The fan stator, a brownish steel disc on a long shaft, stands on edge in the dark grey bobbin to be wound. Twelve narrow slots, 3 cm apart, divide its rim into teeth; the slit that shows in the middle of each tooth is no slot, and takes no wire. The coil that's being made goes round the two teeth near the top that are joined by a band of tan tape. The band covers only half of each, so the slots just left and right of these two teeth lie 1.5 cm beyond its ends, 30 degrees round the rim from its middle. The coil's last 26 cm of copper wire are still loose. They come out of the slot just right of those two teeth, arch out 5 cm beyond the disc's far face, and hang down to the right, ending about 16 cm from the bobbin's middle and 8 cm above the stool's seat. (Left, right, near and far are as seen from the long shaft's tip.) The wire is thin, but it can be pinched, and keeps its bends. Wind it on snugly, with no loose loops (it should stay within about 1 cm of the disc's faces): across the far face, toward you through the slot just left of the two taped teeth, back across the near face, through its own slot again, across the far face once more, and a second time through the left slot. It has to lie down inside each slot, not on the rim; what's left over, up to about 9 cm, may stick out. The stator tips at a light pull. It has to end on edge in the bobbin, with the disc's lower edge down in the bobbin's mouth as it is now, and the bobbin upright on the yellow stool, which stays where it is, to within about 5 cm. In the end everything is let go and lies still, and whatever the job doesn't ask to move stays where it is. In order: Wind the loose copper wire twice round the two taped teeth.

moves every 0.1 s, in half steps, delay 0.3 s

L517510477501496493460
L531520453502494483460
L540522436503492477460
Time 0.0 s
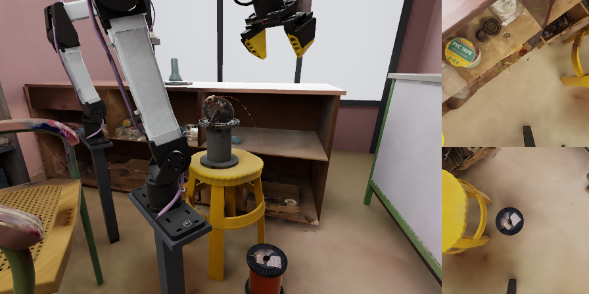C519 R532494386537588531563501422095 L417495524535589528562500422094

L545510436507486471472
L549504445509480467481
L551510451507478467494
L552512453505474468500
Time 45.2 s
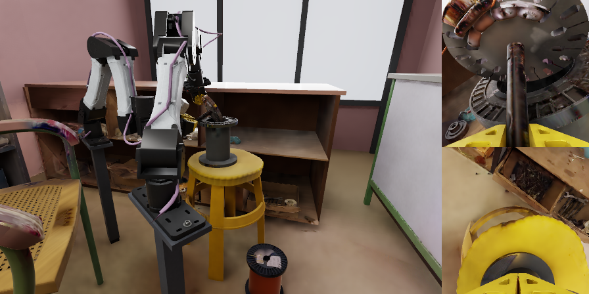C519 R477534487509592539594479528000 L476545453582500558554537424014

R457478464491484496500
R456474463491484496500
R458472462493482495500
R458470462492484498500
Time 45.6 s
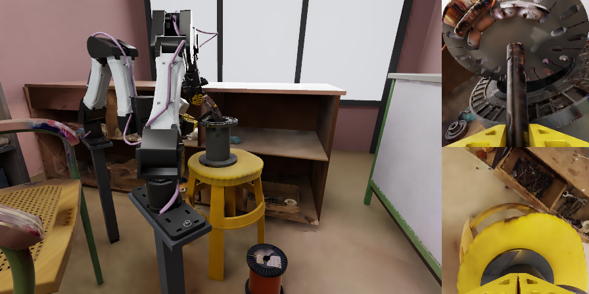C519 R474534485510592537591476533000 L476545453582500558554536424014

R459470459493484499500
R461474458491486500500
R462476457488488500500
R463482454488488500500
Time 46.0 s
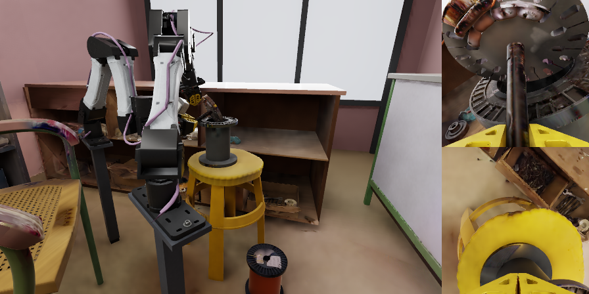C519 R472534483512593535588474539000 L476545453582500558553537424014

R463484454486488499500
R466484455487488501500
R467486452485488502500
R471484457488490502500
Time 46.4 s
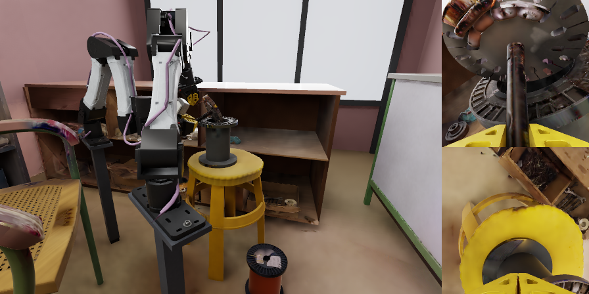C519 R470533482512594532586474543000 L476545453582500557553538424014

R471484461490492503500
R472482463490494503500
R472482463490494503500
R474482462490494503500
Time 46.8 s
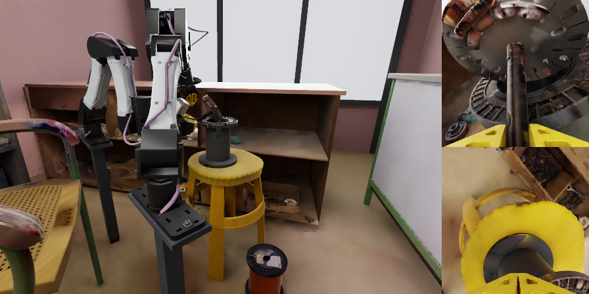C519 R469534480513594530585474546000 L476545453582500557553538424014

R473482464491494505500
R474482466491494505500
R474482466493496504500
R475482468493496504500
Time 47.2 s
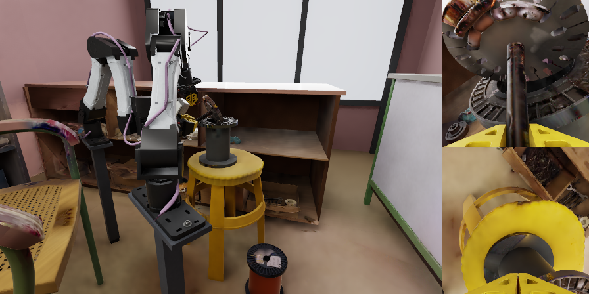C519 R469534480513595530585474547000 L476545453582500557553538424014

R477482471495496503500
R479482470493496504500
R480484472494496506500
R480482472494496506500
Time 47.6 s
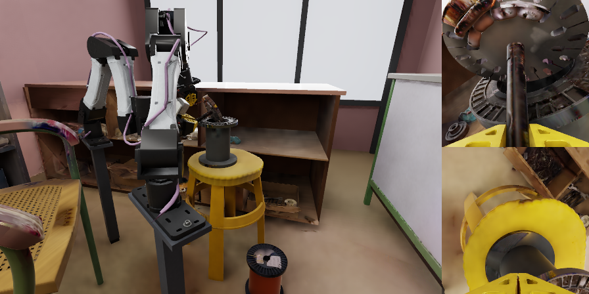C519 R468534479513595529584474547000 L476545453582500557553538424014

R480482472496496505500
R482484476496496505500
R485490481496498505500
R489502485496500505500
R494508490495500503500
